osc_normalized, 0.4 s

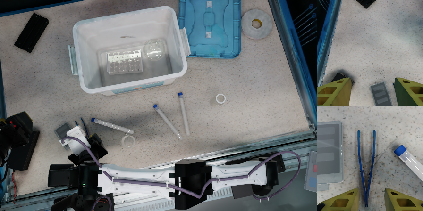R 208 252 38, 59 19 -78, 34 -94 3, 24. L 290 374 232, 66 9 -74, 14 -99 0, 44. Camera 172 13 761, 15 -3 -99, -20 -98 0

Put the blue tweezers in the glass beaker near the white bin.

[0.000, 0.008, -0.086, 0.014, 0.000, 0.013, 0.47, 0.000, 0.000, 0.000, 0.000, 0.000, 0.000, 0.05]
